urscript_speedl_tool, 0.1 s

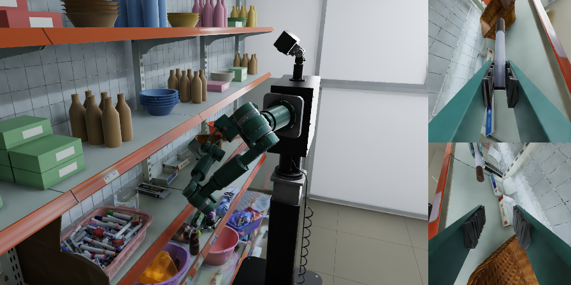R -10 624 1744, -75 48 -46, -67 -57 48, 37. L -79 650 1549, -15 53 84, 72 64 -27, 14. Camera 779, 0 34 94, 100 0 0

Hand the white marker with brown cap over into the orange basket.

speedl(in_tool([0.048, -0.017, 0.036, 0.03, 0.03, -0.07]), a=5) # right
rq_move(135) # right
speedl(in_tool([0.000, 0.000, 0.000, 0.00, 0.00, 0.00]), a=5) # left
rq_move(255) # left
